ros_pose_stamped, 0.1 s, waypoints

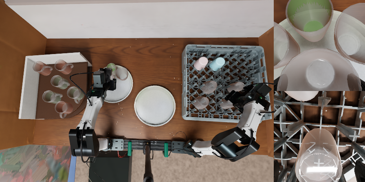R 282 -502 119, 14 -13 -98, -69 -72 0, 80. L 404 246 114, 56 -6 -83, -11 -99 0, 63. Camera 146 7 1042, 20 7 -98, 3 -100 -6
right_pose: {position: {x: 0.2820, y: -0.5021, z: 0.1189}, orientation: {x: 0.923, y: -0.371, z: 0.092, w: 0.035}}
right_gripper: {position: 0.0805}
left_pose: {position: {x: 0.4040, y: 0.2462, z: 0.1143}, orientation: {x: 0.954, y: -0.054, z: 0.295, w: 0.016}}
left_gripper: {position: 0.0632}

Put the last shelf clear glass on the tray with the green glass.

right_pose: {position: {x: 0.2813, y: -0.5032, z: 0.0924}, orientation: {x: 0.925, y: -0.371, z: 0.076, w: 0.035}}
right_gripper: {position: 0.0806}
left_pose: {position: {x: 0.4068, y: 0.2490, z: 0.0822}, orientation: {x: 0.957, y: -0.052, z: 0.286, w: 0.018}}
left_gripper: {position: 0.0528}
